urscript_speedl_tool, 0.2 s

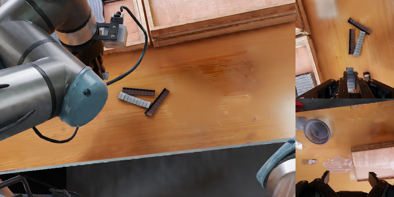R 379 301 353, 1 88 48, -100 0 2, 88. L -173 642 349, 0 100 -1, -11 -1 -99, 17. Camera 713, -8 91 40, 100 9 0

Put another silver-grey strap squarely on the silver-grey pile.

speedl(in_tool([0.000, 0.000, 0.000, 0.00, 0.00, 0.00]), a=5) # right
rq_move(0) # right
speedl(in_tool([-0.068, -0.002, 0.002, 0.01, 0.00, -0.21]), a=5) # left
rq_move(235) # left
